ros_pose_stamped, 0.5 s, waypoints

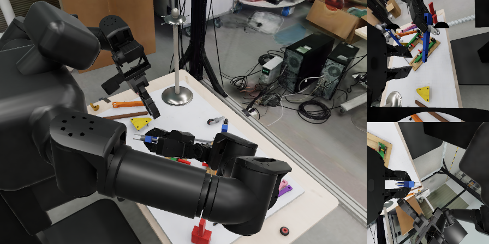R 261 28 200, -27 86 -43, 54 51 67, 20. L 345 144 184, 23 -30 -92, 12 95 -28, 33. Camera -52 -630 977, 40 59 -70, 83 -56 0
right_pose: {position: {x: 0.2613, y: 0.0276, z: 0.2002}, orientation: {x: -0.177, y: -0.828, z: -0.463, w: 0.261}}
right_gripper: {position: 0.0201}
left_pose: {position: {x: 0.3454, y: 0.1441, z: 0.1839}, orientation: {x: 0.041, y: 0.980, z: -0.149, w: 0.126}}
left_gripper: {position: 0.0327}

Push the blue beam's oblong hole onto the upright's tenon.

right_pose: {position: {x: 0.3019, y: 0.0439, z: 0.2145}, orientation: {x: -0.381, y: -0.736, z: -0.497, w: 0.257}}
right_gripper: {position: 0.0000}
left_pose: {position: {x: 0.3622, y: 0.1598, z: 0.1868}, orientation: {x: 0.206, y: 0.934, z: -0.124, w: 0.264}}
left_gripper: {position: 0.0336}
